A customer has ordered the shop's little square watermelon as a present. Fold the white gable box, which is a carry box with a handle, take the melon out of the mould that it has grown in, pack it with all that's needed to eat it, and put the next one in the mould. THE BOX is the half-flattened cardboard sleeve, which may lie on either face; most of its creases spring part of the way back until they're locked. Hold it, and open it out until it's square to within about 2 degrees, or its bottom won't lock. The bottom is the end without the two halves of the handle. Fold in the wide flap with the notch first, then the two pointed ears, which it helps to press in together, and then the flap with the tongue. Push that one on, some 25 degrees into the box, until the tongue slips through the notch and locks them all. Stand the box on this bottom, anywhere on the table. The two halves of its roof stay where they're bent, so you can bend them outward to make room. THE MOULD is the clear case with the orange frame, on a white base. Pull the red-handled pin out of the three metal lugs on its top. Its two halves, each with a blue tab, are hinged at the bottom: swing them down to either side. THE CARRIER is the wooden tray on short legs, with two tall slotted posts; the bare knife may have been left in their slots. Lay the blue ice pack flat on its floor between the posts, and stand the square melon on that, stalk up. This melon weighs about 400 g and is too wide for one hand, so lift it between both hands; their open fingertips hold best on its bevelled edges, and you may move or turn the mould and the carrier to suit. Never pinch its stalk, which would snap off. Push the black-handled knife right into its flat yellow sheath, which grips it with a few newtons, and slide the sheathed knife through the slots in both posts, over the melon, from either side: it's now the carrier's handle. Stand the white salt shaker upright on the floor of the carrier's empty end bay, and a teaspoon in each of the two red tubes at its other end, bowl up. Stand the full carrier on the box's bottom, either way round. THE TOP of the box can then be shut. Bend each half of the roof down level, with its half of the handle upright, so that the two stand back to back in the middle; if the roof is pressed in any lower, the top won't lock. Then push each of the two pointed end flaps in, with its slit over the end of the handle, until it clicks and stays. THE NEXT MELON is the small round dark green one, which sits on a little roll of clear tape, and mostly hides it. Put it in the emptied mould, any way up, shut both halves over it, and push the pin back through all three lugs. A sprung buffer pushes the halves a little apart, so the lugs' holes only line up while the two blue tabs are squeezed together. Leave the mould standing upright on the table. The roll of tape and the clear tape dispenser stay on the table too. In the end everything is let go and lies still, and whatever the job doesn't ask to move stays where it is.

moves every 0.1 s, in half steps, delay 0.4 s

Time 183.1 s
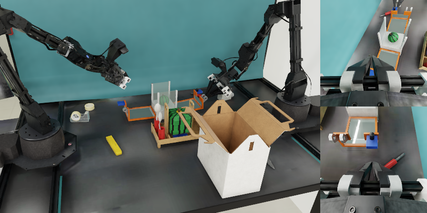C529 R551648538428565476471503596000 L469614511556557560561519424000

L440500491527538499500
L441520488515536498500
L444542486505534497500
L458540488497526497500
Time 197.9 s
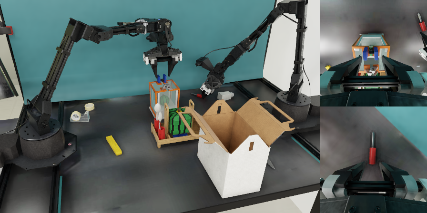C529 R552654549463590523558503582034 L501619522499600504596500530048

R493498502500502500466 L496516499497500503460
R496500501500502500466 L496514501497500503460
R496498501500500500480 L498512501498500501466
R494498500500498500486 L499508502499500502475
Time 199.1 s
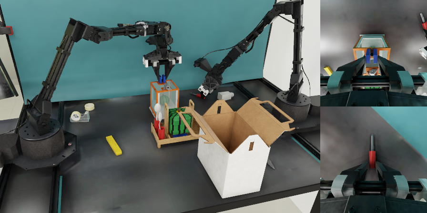C529 R551654550463590523558503581014 L500620522498600503594500535026

R498476493 L488502490498456499490
R497454487500496500490 L489500489498458499490
R491440464500488500490 L489502489498462501490
R485436448501484502490 L491502489498466499490
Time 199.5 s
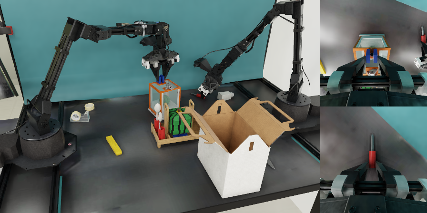C529 R551654550463590523558503581014 L498620520498600503582500557026

R485440436501480502490 L491500489498470499490
R488444432502478501490 L493502490498470501490
R493450428501478498490 L493502488498470501490
R494452426501478498490 L493502490498470501490
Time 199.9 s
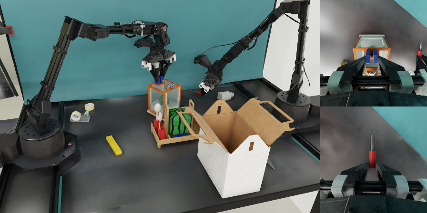C529 R550647546463590521555503583014 L497620518498600502567500575026

R494452426500478500490 L494500486498472499490
R493454428500478500490 L494500486498472501490
R495454430500478500490 L494502486498472501490
R491452429500478500490 L496500484498470501490
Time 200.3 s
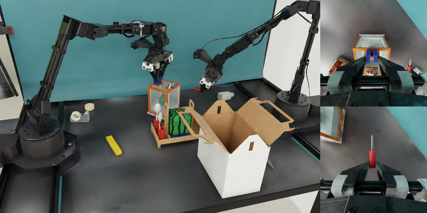C529 R546637534460590517543503590014 L496620517497600502553500585026

R488446430501478502490 L496500484498470499490
R487448434501478502490 L496500484498472499490
R490464460501486502490 L500500485500482500490
R483470470499490502490 L500500485498482501490
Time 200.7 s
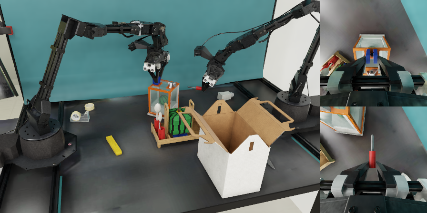C529 R545630522459590511532503595014 L496620516497600501537500593026

R478472475501490502490 L500500485498478501490
R478474475501490502490 L500500484498480501490
R475482485501494502490 L502498486499488502490
R473488494 L501498488
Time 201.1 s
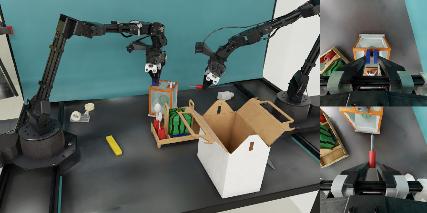C529 R543624513458590507523503597014 L495620515497600501525500597026

R473494499 L501500490
R482498499 L501500490
R484498500 L503500490
R483498501 L503500490
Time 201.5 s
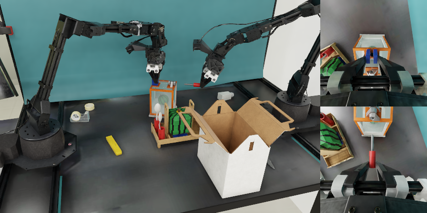C529 R539620510456590506519503598014 L495620514497600500516500599026

R481498501 L502500492
R481498503 L503500490
R485500500 L504500493
R490498499 L504500493
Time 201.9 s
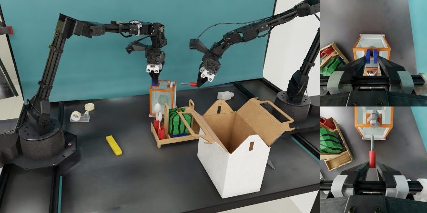C529 R536620510456590506519503598014 L495620514497600500515500599026

R494498500 L504498495
L502500494
R496498499
L503500497
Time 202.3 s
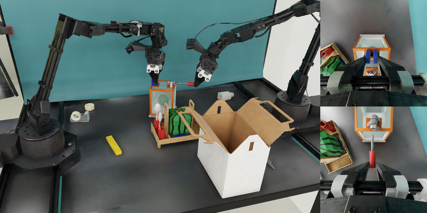C529 R534620510456590506519503598014 L495620514496600500514500599026

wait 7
R504502501
R506502502
R499502504
R495502505
R490500506
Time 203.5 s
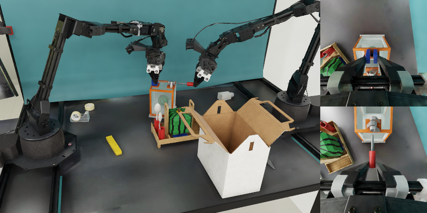C529 R533620510456590506518503598014 L495620513496600500515501599026

R486498506
R492500506
R497498503
hold
